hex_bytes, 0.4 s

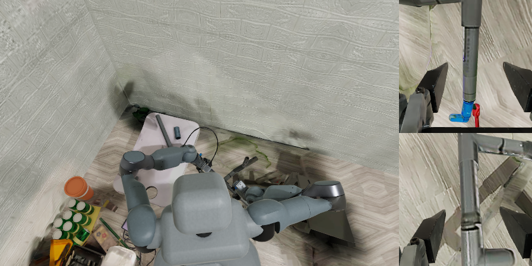R 205 1468 419, -18 92 35, 72 -12 69, 61. L 28 1471 570, 40 92 3, -64 30 -70, 61. Camera 1359, -2 86 50, 100 2 0

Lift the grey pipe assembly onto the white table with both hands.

8008008008008008006297FC7EE8E081B7E383C64F
